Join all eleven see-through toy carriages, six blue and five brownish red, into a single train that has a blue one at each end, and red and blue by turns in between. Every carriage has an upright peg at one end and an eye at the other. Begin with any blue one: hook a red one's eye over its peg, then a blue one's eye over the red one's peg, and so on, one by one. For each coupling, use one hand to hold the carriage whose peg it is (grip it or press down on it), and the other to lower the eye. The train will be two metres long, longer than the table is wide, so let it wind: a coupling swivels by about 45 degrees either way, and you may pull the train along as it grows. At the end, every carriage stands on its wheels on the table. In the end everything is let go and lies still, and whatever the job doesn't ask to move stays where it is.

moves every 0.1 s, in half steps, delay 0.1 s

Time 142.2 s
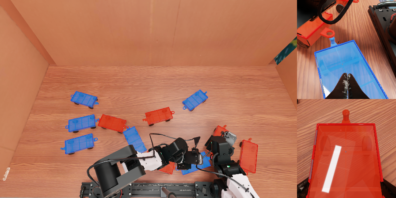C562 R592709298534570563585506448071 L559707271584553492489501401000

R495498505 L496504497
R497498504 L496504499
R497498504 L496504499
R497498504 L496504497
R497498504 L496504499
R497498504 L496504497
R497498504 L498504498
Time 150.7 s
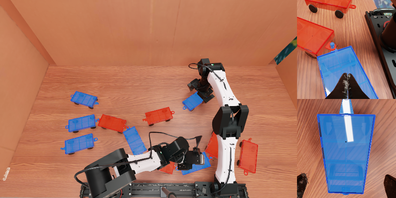C562 R572703359498600500559502419097 L559701270583554491489500401000

R502510498 L504492503
R500506500 L504492503
L504492501
L504492501
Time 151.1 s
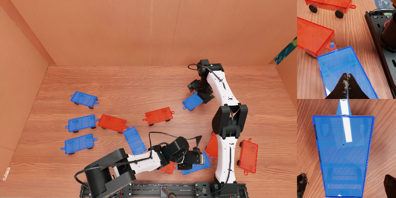C562 R572704359499600499559500419097 L559701270583554491489500401000

R498520502 L502496502
R498536502 L502500502
R498542498 L502504502
R499534496 L500508500500500500500
R498528498 L498512500
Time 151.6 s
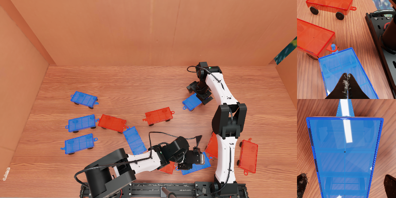C562 R572710359499600500559501420097 L559700271584553491489501401000

R498524498 L496516499
R498520498 L496518499
R498520498 L496518499497500506500
R498520498 L494520499497500506500
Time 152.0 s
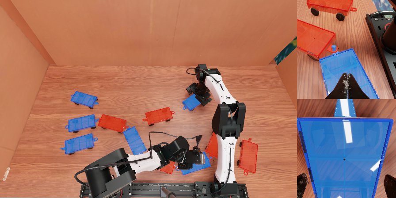C562 R572714359499600500559501420097 L559700271584553491489501401000

R498520498 L494520499
R498516498 L496518499
R498510498 L496518497
R498506498 L496516497
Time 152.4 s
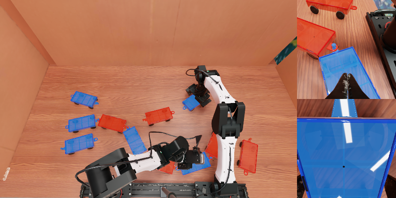C562 R572716359499600499559500420097 L559701271584554491489500401000

L496516497
L496516497
L496516497
L496516497
L496514497
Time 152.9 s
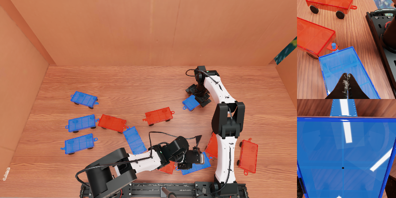C562 R572716359499600499560500420097 L559701271584554491489500401000

L496512497
L496508497
L496508497
L496508497
L496508497
L496508497
L496508497
L496508497
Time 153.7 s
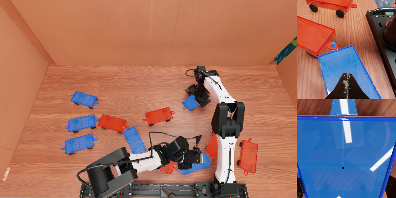C562 R572716359499600499560500420097 L559702271583554491489500401000

L498506500
hold
hold
hold
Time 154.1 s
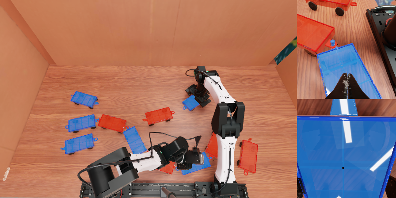C562 R572716359499600499560500420097 L559703271583555491489499401000

hold
R500498502500502500462
R500500500500502500462
R500498502500502500482
R500498500500502500490
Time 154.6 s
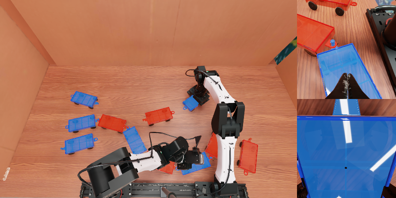C562 R572716359499600499560500420070 L559703271583555491489499401000

R500498502500502500490
R500500500500502500490
R502470500
R502438498500500500490
R501410504
R508396514510490500490
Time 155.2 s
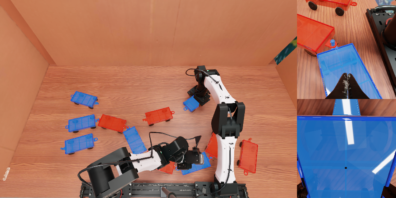C562 R572711357499600495560497420070 L559703271583555491489499401000

R513394507512482500490
R521394498512474502490
R530408491514464503490
R536416491518456503490
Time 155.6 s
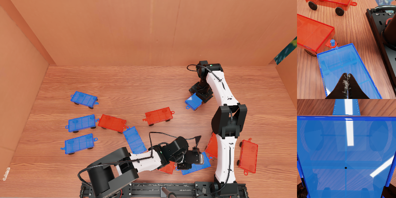C562 R572704355500600493567495426070 L559703271583555491489499401000

R545428478516452503490
R546442472516448503490
R542452471514450503490 L502470500
R538454473512452502490 L506440503
